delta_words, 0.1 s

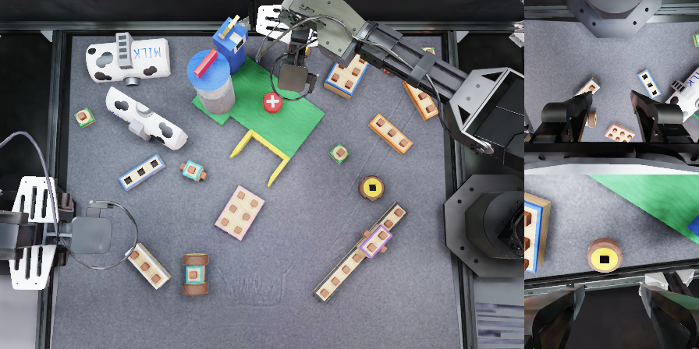R 69 749 367, 2 97 25, -99 -2 14, 53. L -314 653 -9, 1 100 0, 1 0 100, 53. Camera 844, 0 99 12, 100 0 0

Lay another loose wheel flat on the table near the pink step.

R right 5 down 40 tipright 1 open 1 L right 0 tipaway 0 open 1
